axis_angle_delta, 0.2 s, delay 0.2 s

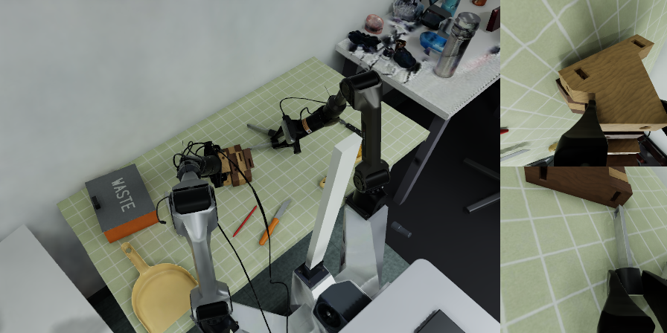R 365 -247 23, 50 57 -65, 87 -37 34, 28. L 364 -11 99, 25 -68 -69, 75 -31 58, 64. Camera -321 443 1147, 47 -39 -79, -64 -77 0

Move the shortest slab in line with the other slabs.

right position: 0.0 0.0 0.0; gripper: 1.6
left position: -0.4 -0.3 -1.1; rotation: 0.52 0.85 0.11 1.3; gripper: 5.3
